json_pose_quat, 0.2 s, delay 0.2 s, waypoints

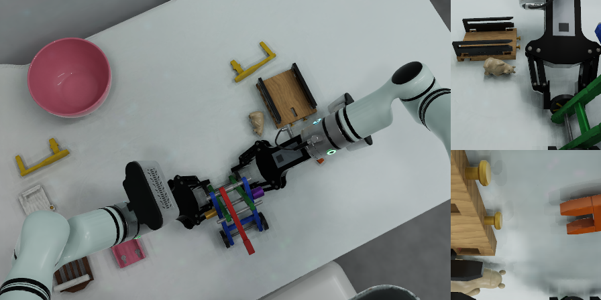R 310 -76 19, 10 81 -57, -100 8 -6, 32. L 314 -3 21, -1 -71 -70, -100 6 -5, 32. Camera 171 35 949, 21 -11 -97, -47 -88 0
{"right": {"position": [0.310, -0.076, 0.019], "rotation": [0.356, -0.610, 0.644, 0.294], "gripper": 0.032}, "left": {"position": [0.314, -0.003, 0.021], "rotation": [0.265, 0.627, -0.677, 0.281], "gripper": 0.032}}

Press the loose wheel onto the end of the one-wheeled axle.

{"right": {"position": [0.309, -0.073, 0.021], "rotation": [0.358, -0.610, 0.641, 0.298], "gripper": 0.000}, "left": {"rotation": [0.264, 0.628, -0.677, 0.279], "gripper": 0.000}}
